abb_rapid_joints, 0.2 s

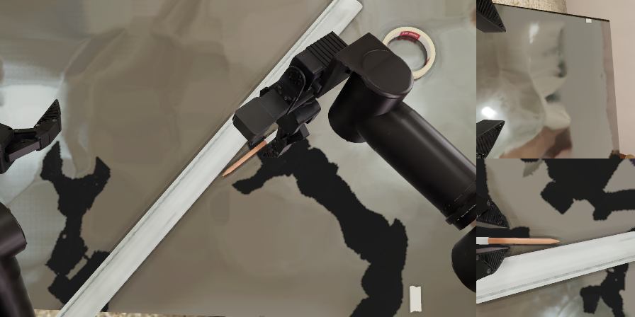R joints -56 -25 64 -76 15 1 87, 440 -39 22, -22 27 -94, 76 65 0, 26. L joints -3 10 18 -135 -30 72 -61, 485 336 158, 79 -21 -58, -26 -96 0, 103. Camera 161 4 1039, 24 0 -97, 1 -100 0
T_ROB_R: MoveAbsJ [-55.6,-25.0,63.7,-75.9,14.6,1.1,86.6], vmax, fine, tool0;
T_ROB_R: g_MoveTo 25.6;
T_ROB_L: MoveAbsJ [-3.4,10.1,17.6,-135.3,-29.8,72.3,-61.3], vmax, fine, tool0;
T_ROB_L: g_MoveTo 103.0;

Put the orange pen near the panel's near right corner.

T_ROB_R: MoveAbsJ [-56.3,-25.1,65.3,-75.0,14.1,0.8,85.6], vmax, fine, tool0;
T_ROB_R: g_MoveTo 0.0;
